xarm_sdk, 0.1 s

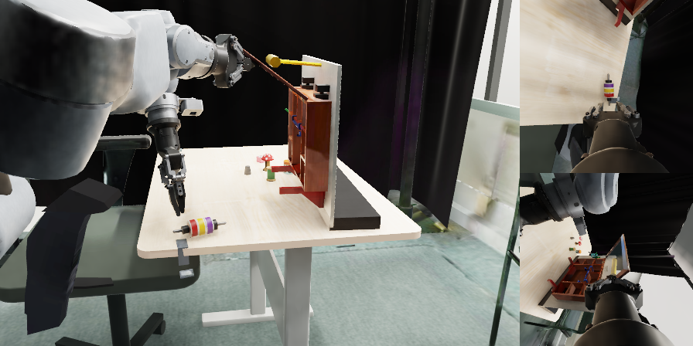R 476 180 341, 59 80 -14, 8 11 99, 0. L 320 150 56, 14 -48 -87, 24 -83 50, 40. Camera 350 -734 406, 15 94 -30, 99 -15 0
right.set_servo_cartesian([476.0, 179.5, 341.4, 98.0, 0.0, 143.6])
right.set_gripper_position(0)
left.set_servo_cartesian([320.2, 150.3, 56.1, 150.2, 0.0, 16.2])
left.set_gripper_position(377)

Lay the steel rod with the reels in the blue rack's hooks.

right.set_servo_cartesian([475.8, 179.6, 341.2, 97.9, 0.0, 143.6])
left.set_servo_cartesian([321.1, 148.3, 50.7, 150.3, 0.0, 16.2])
left.set_gripper_position(381)
